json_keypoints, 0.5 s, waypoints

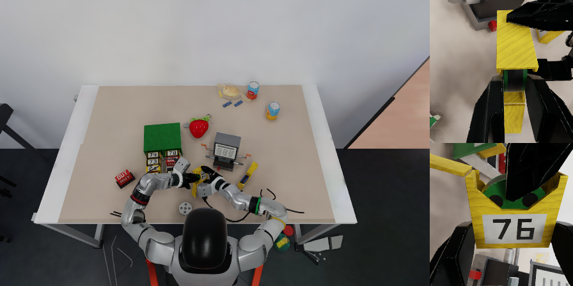R 332 34 100, 61 67 -42, 47 13 87, 62. L 311 66 107, 39 -70 -60, -60 -69 41, 17. Camera -108 -15 1107, 51 1 -86, 5 -100 2
{"right": {"points": [259.0, -46.7, 150.5, 312.5, 29.0, 64.0, 350.9, 39.4, 135.4]}, "left": {"points": [263.4, 149.7, 178.9, 299.6, 53.0, 115.0, 321.6, 78.4, 99.8]}}

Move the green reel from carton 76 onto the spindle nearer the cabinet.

{"right": {"points": [259.0, -46.5, 150.7, 313.1, 29.5, 65.7, 349.8, 39.5, 133.8]}, "left": {"points": [224.0, 193.2, 193.9, 260.8, 97.5, 129.3, 280.9, 120.7, 115.2]}}
